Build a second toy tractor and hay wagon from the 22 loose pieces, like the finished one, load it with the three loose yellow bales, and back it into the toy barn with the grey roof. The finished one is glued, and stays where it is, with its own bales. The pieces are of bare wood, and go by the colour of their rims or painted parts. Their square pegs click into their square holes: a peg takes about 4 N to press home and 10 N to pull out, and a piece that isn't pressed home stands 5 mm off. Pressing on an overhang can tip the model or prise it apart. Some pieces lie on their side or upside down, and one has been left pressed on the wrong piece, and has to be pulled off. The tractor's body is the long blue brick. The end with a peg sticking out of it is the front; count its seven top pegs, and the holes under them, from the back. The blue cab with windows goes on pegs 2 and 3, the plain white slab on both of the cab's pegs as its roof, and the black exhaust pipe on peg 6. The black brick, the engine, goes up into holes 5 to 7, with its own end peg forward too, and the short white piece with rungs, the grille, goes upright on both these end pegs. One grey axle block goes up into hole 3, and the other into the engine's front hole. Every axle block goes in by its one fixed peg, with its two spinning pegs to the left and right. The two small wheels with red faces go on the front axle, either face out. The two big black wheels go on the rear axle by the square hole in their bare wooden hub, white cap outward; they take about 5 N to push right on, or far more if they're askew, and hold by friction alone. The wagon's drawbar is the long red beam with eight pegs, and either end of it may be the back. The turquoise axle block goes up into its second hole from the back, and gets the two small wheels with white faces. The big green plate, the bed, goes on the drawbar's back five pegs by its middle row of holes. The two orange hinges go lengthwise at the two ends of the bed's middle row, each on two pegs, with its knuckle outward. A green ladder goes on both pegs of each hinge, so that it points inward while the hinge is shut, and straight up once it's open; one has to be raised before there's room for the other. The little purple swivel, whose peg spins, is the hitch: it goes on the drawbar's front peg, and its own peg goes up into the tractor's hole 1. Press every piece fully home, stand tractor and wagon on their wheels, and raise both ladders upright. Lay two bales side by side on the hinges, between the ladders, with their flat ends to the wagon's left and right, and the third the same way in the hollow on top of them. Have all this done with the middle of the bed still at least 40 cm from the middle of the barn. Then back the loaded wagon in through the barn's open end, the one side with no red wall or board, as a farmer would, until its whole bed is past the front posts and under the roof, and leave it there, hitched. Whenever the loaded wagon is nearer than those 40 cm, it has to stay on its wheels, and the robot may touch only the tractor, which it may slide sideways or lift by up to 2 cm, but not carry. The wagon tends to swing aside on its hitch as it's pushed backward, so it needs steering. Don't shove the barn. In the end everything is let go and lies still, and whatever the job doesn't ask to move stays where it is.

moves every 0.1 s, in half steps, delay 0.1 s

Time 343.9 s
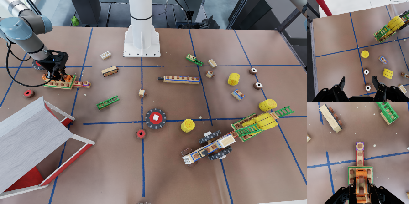C565 R376660361501600499490499400032 L697613347501599490401503516087

R500506500
R500506500
R500508500
R502508499
R502506499
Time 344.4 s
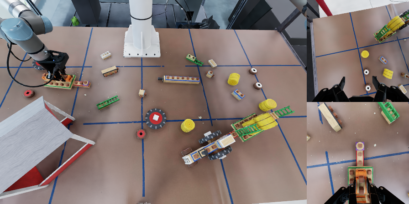C565 R376661361501600499490499400032 L697613347501599490401503516087

R502506499
R502506499
R502504499
R502504499
R502504499
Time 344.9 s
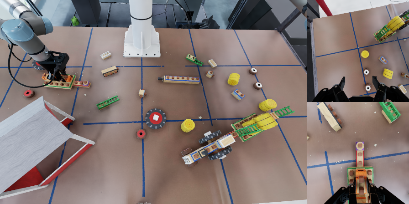C565 R376662361501600499490499400032 L697613347501599490401503516087

R502506499
R502506499
R502506499
R502506499
R500500500
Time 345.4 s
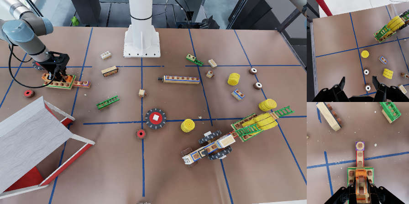C565 R376663361501600499490499400032 L697613347501599490401503516087

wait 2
R498494501
R498496501
R498496501500500500524
R500496500500500500524
R500496500500500500524
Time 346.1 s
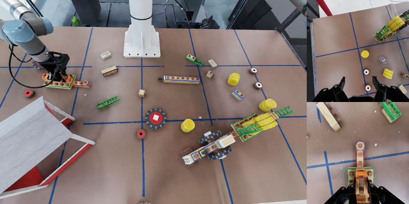C565 R376663361501600499490499400032 L697613347501599490401503516087

R502496499500500500524
R500496500500500500513
hold
hold
hold
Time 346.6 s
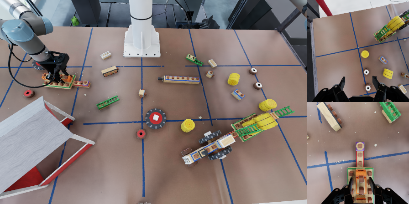C565 R376662361501600499490499400055 L697613347501599490401503516087

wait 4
R507470496
R513438491
R557434463500488500500
R599440436500476500500
R641460412500462500500
R668478395500450500500
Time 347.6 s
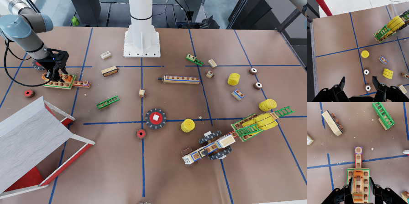C565 R381656358501600499494499400055 L697613347501599490401503516087

R683490385501440502500
R690496381501434502500
R693498379501432502500
R695496378501434502500
R685500384501442502500
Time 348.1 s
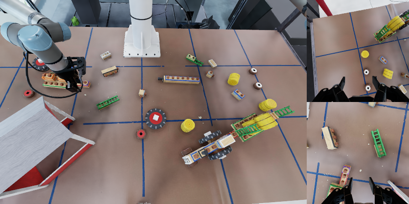C565 R408654341500600500525500403055 L697613347501599490401503516087

R673502392501450502500
R636522415500464500500
R602542437500476500500
R566540458500486500500
R540532477500492500500
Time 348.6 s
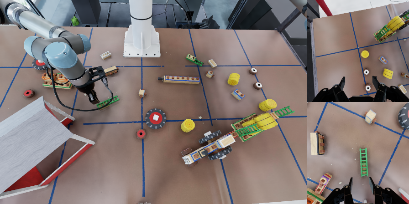C565 R431656326500600500547500411055 L697613347501599490401503516087

R523520488
R513510494
R508506497
R504502500
R503502501
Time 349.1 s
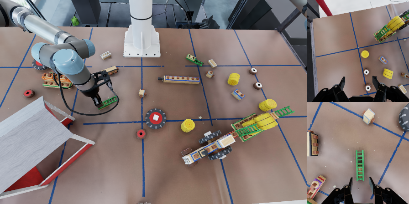C565 R434659324500600500549500413055 L697613347501599490401503516087

hold
hold
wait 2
R498530501500498500487
R498560501499498503487
R498576501499498503487
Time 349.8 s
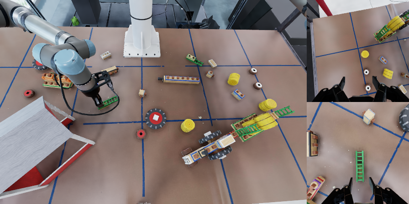C565 R435660324500600500549500413055 L697613347501599490401503516087

R498582501
R498566501498498501493
R498550501500500500495
R498532501500500500495
R500518500500500500495
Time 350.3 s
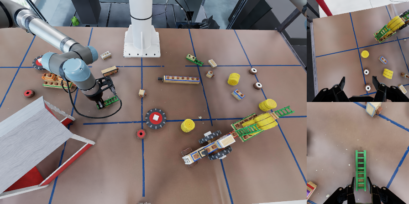C565 R434670324499600500550500413042 L697613347501599490401503516087

R500510500500500500487
R500506500500500500487
R500502500500500500487
hold
R500500500500500500492
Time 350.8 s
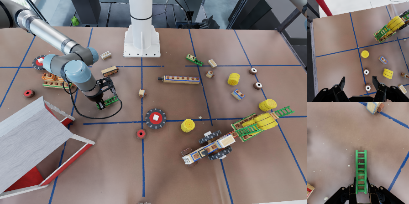C565 R434673324499600500550500414032 L697613347501599490401503516087

R500500500500500500492
R500500500500500500492
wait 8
R492470503
R487440506
R445424526500508500490
R401416542500516500490
R362426562500526500490
R334438575500534500490
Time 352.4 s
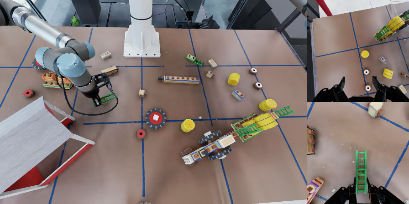C565 R429665327499600500548500412032 L697613347501599490401503516087

R318446583500540500490
R310452589500544500490
R306454591499548498490
R307454592499550498490
R306452594499552498490
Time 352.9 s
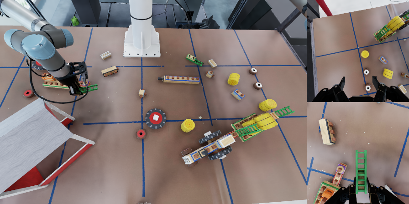C565 R402658339499600500529500404032 L697613347501599490401503516087

R306452594499552498490
R307452592499548498490
R309452591499546498490
R322456586500540500490
R333462581502534499490
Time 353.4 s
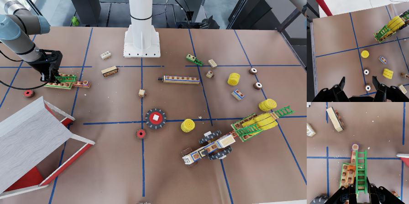C565 R373651353500600500504500400032 L697613347501599490401503516087

R366486565502524499490
R393508552500516500490
R430514535500510500490
R456516521500506500490
R474512512
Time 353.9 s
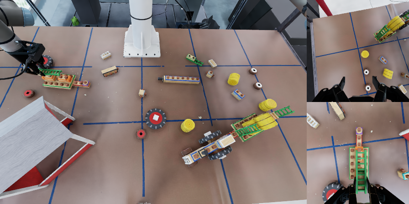C565 R355650362500600500492500400032 L697613347501599490401503516087

R487506506
R492502503
R494500502
R497500502
hold
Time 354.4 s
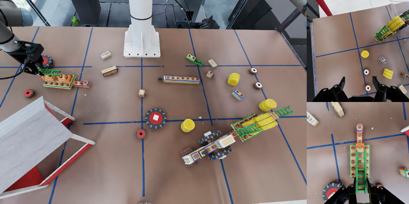C565 R352651363500600500491500400032 L697613347501599490401503516087

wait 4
R502510499
R500518500
R500518500
R502516499
R502510499
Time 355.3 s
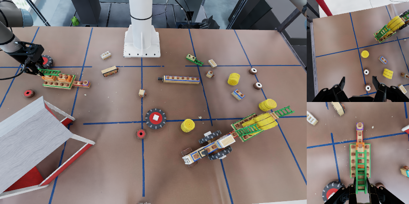C565 R352652364500600500491500400032 L697613347501599490401503516087

R503506498
R503502498
R503502498
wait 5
R499500503
R498500504498500501490
R498502504
R498502504
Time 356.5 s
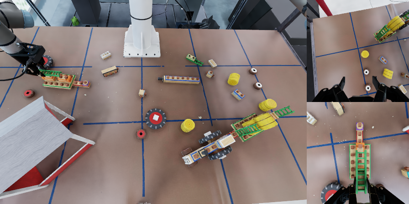C565 R352653364500600500491500400032 L697613347501599490401503516087

R497502502
R498502501
hold
R498504501
R498504501
R498504501
R498504501
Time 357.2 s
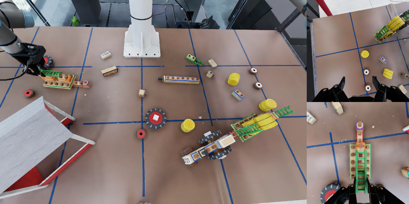C565 R352654364500600499491499400032 L697613347501599490401503516087

R498504501
R498504501
R498506501
R500506500
R500506500
R500508500
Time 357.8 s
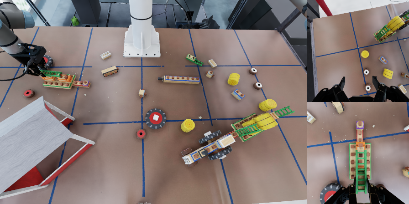C565 R352655364500600500491499400032 L697613347501599490401503516087

R502508499
R502506499
R500506500
R500506500
R500504500
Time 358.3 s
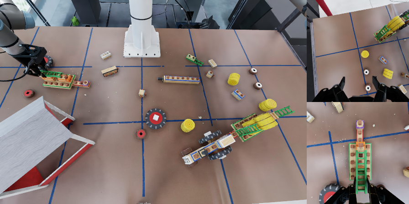C565 R352656364500600499491499400032 L697613347501599490401503516087

R500506500
R500506500
R500506500
R500506500
R502506499
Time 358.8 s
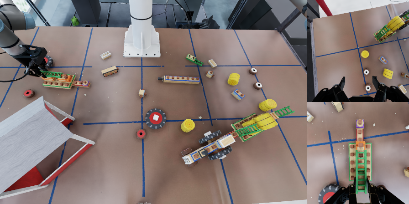C565 R352656364499600499491499400032 L697613347501599490401503516087

R500500500
hold
R500498500
R498496501
R498494501
R498494501
R496488500499500484490
R496482500497500469490
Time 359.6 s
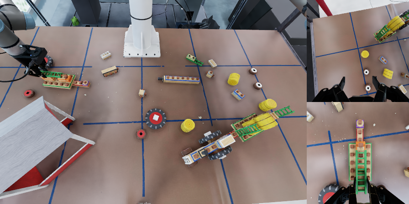C565 R352656364500600500491499400032 L697613347501599490401503516087

R493482500494500454490
R489482502494500447490
R487482501494500439490
R485484503493500438490
R483484504495500437490
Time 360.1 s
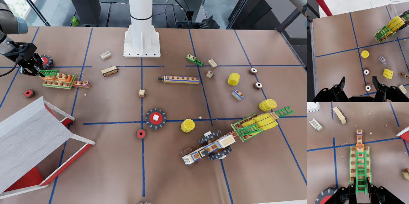C565 R351655364519598497491499400032 L697613347501599490401503516087

R483486504495500437490
R483486504495500437490
R483488504495500437490
R483490504492498436490
R483494504492498436490
